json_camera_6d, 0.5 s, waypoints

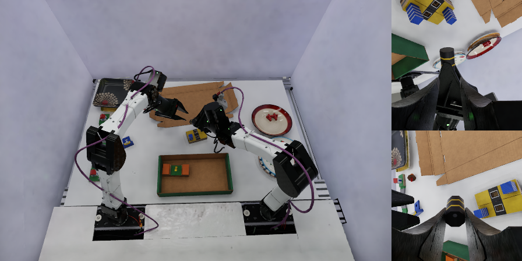R 1 -42 959, -41 -37 84, 77 36 53, 23. L -54 -64 935, 52 30 80, 33 -93 14, 28. Camera 953, 1 -51 -86
{"right": {"position": [0.001, -0.042, 0.959], "rotation": [0.494, -0.858, -0.139, 0.769, 0.356, 0.531], "gripper": 0.023}, "left": {"position": [-0.054, -0.064, 0.935], "rotation": [-0.790, -0.191, 0.583, 0.328, -0.934, 0.139], "gripper": 0.028}}

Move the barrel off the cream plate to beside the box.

{"right": {"position": [-0.002, -0.046, 0.955], "rotation": [0.500, -0.853, -0.150, 0.762, 0.351, 0.544], "gripper": 0.000}, "left": {"position": [-0.053, -0.066, 0.933], "rotation": [-0.789, -0.196, 0.582, 0.329, -0.935, 0.130], "gripper": 0.028}}
